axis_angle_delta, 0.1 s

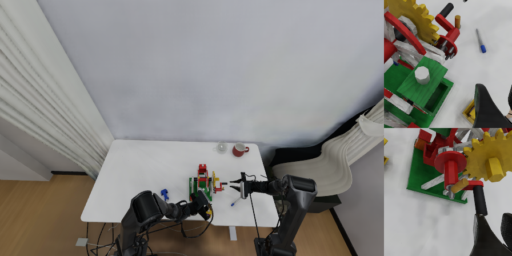R 323 -194 157, 31 77 -55, 86 2 51, 19. L 210 -43 172, 38 -68 -62, -85 -52 5, 24. Camera -63 62 1103, 66 -1 -75, 1 -100 2

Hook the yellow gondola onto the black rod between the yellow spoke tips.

right position: -0.1 0.0 0.0; rotation: -0.85 -0.01 0.53 0.6; gripper: 1.9
left position: -1.7 0.5 -2.9; rotation: 0.96 0.27 -0.01 3.3; gripper: 2.5
